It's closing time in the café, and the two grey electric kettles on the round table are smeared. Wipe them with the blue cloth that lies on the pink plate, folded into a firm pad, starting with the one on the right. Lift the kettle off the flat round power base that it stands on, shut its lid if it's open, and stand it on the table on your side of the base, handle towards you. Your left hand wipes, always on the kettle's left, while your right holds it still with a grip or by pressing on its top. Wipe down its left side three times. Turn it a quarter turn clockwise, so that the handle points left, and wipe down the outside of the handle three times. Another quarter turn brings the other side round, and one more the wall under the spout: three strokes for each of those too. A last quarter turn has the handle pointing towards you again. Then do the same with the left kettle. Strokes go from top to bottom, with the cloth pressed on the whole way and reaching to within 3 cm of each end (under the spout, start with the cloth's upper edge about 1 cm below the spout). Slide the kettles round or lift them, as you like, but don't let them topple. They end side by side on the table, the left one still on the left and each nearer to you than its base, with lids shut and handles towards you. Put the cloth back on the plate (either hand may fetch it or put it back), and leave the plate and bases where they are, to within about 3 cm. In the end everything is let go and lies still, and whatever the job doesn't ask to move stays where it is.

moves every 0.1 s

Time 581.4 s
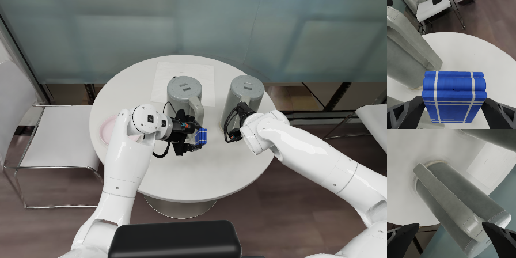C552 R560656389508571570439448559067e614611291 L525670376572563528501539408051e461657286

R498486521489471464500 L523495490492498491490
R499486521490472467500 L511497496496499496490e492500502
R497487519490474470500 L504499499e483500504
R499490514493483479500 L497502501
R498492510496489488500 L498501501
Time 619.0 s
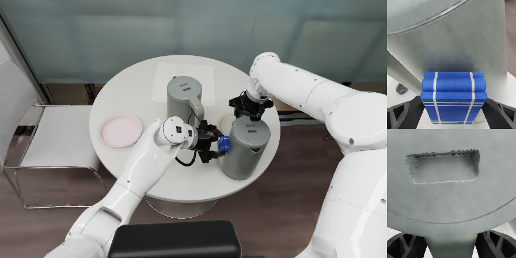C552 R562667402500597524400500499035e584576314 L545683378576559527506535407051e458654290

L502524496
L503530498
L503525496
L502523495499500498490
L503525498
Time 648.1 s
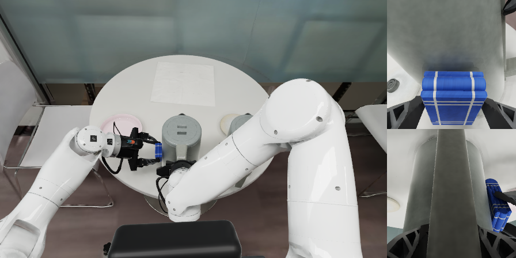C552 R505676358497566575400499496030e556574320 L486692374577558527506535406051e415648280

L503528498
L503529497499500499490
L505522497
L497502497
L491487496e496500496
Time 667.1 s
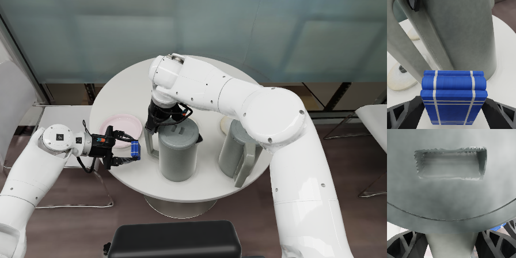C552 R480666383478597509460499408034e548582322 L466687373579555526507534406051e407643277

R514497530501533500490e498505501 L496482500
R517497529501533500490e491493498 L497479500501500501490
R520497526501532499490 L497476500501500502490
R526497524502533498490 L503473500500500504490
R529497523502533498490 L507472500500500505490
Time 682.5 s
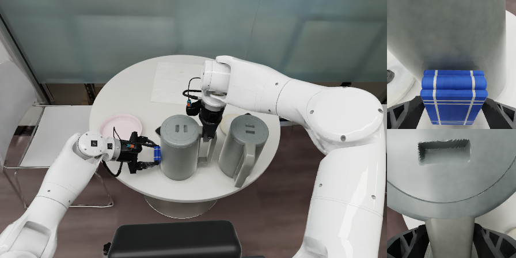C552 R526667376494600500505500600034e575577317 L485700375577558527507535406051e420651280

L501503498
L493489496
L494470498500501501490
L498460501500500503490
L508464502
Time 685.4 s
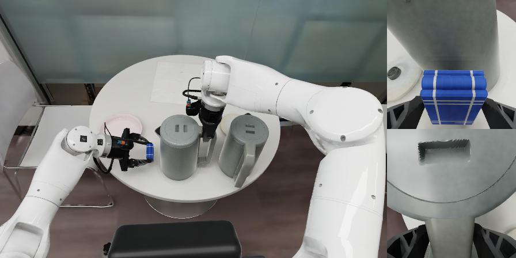C552 R526667376493600500505500600034e575577317 L478694374577559526505534406051e417650279

R500496498500503501490
R500495495500506502490
R500494494501508503490
R500494493501512505490
R500494493502515506490
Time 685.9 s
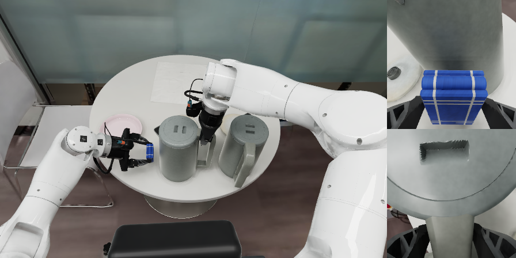C552 R524666372488599501519501598034e581578316 L478694374577559526505534406051e417650279

R500496491503517506490
R498497489503519507490e526505489
R496497488503520507490e522500488
R497496488503521505490
R496495489504521505490
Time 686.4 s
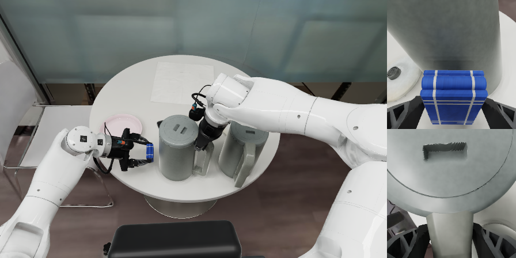C552 R521666365480597512553501585034e591579311 L478694374577559526505534406051e417650279

R495495489504520504490
R493496489504520504490e505487493
R491496491504520504490e498479494
R493495492504520501490
R492495493504520501490
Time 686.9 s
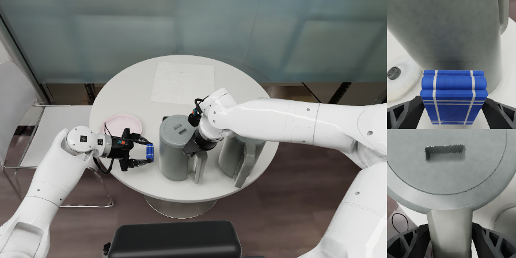C552 R516666359480595524581502559034e592575309 L478694374577559526505534406051e417650279

R490496494504519501490
R489496495504519500490
R488496496504520500490
R487495497504520500490
R486496499503519500490
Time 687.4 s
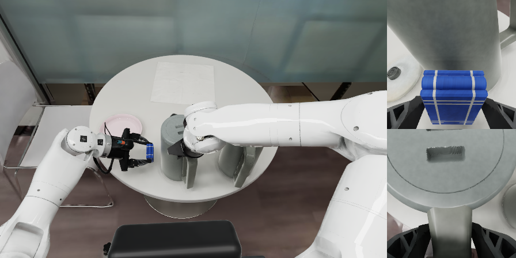C552 R510666356490594534597501525034e584573312 L478694374577559526505534406051e417650279

R485498499502519500490e482513514
R487499501502517499490e485520514
R487501501501516500490
R491502502501511500490
R496502503501507500490e495515506
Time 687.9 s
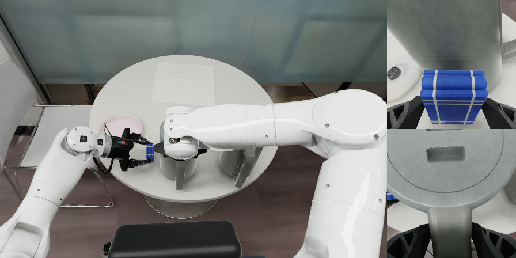C552 R504666354500593537600500499034e576578317 L478694374577559526505534406051e417650279

R500501504501503500490e501514504
R502501505
R503500505
R503500504
R503500504
R503500504
R503500504
R503500504
R503500504501501499533 L491496501
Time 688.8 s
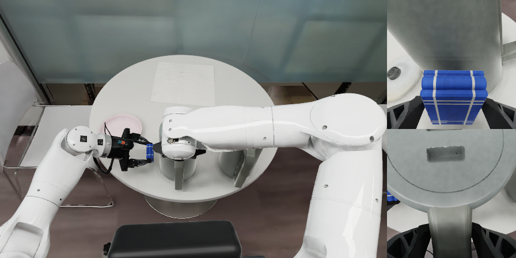C552 R503666354500593537600500498035e577581318 L478694374577559525505534406051e417649279

R503500504501501499533 L482492502
R503492504501501499528 L468493513509502509490
R502484503500500500509e506503499 L461496522518505518490
R501465502e510498496 L464501529524509527490
R502454500 L470506532526512533490
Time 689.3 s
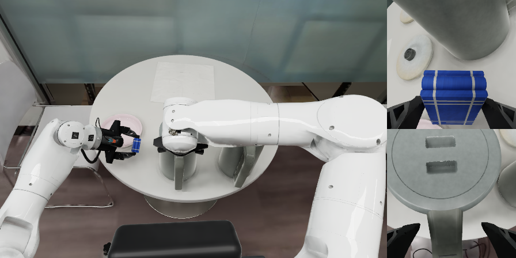C552 R505658355501593536600500497065e579580317 L463694383560571536482556419051e413644281

R511454488 L475507533524515535490
R521459476 L475507533522516536490
R521473477 L474506534519517537490
R514482486 L474508533516518538490
R507492493 L476507534513518539490
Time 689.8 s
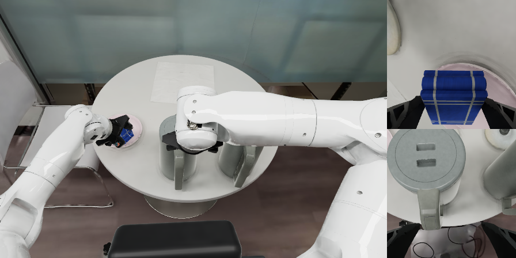C552 R512644346501593537600500498065e588575311 L449699400520584551424546453051e414638290

R502495499 L477507533510518540490
R501498500 L479510531506518538490
L480514529503516536490
L489519518501509522490
L499523507501504507490
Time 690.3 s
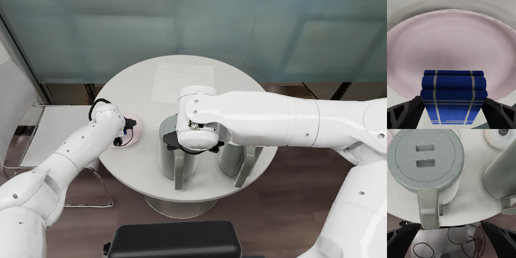C552 R512643346501593537600500497065e589574311 L440706413488581557403501478051e424633301

L499523502
L498523499
L501515499
L501511499
L500505500
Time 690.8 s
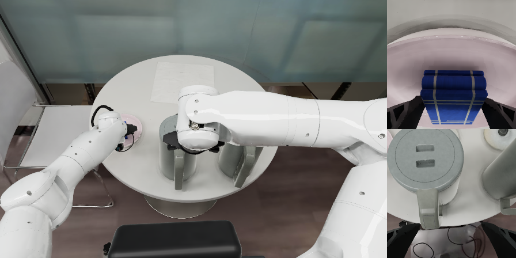C552 R512643346501593537600500497065e589574311 L439714413487581557402500478051e428635302

L500502500
hold
hold
L500500500500500500522
L500500500500500500522
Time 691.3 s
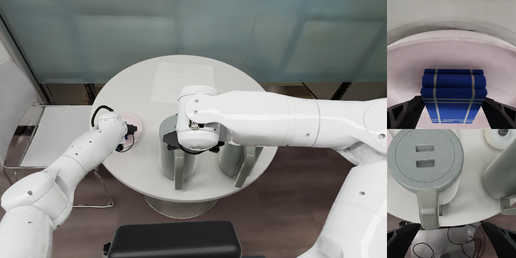C552 R512643346501593537600500497065e589574311 L439714413487581557402500478061e428635302

L500500500500500500519
hold
hold
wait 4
L501492497
L501483494
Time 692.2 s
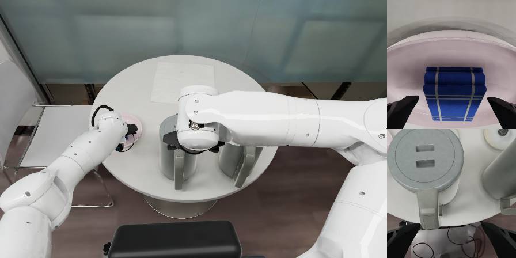C552 R512643346501593537600500497065e589574311 L440712412487581557402500478072e426634301

L502465490
L501453485
L502448486
L502452486
L501466490
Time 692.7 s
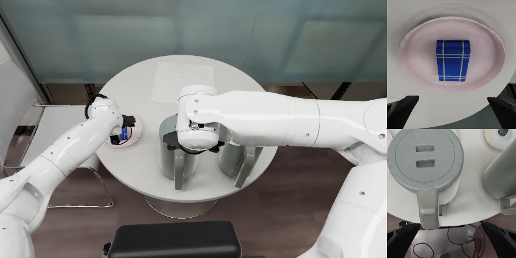C552 R512643346501593537600500497065e589574311 L441691405487581557402500478072e415632296

L501477495
L499490497
L500495499
hold
hold
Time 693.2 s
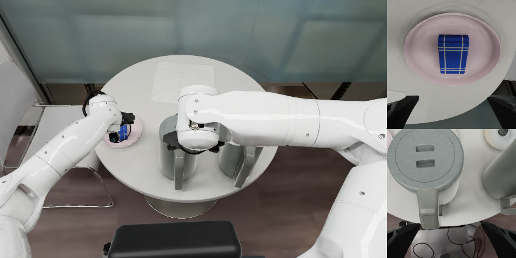C552 R512643346501593537600500497065e589574311 L441687404487581557402500478072e414631295

hold
hold
hold
hold
hold
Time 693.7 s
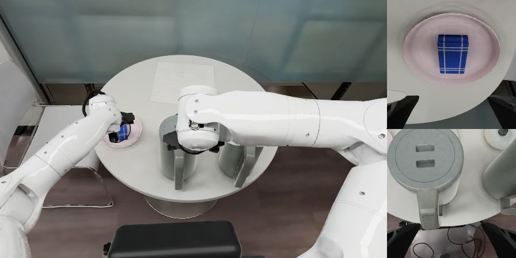C552 R512643346501593537600500497065e589574311 L441687404487581557402500478072e413631295

hold
hold
hold
hold
hold
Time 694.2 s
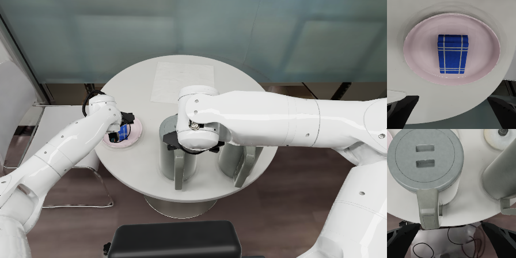C552 R512643346501593537600500497065e589574311 L441687404487581557402500478072e413631295

done
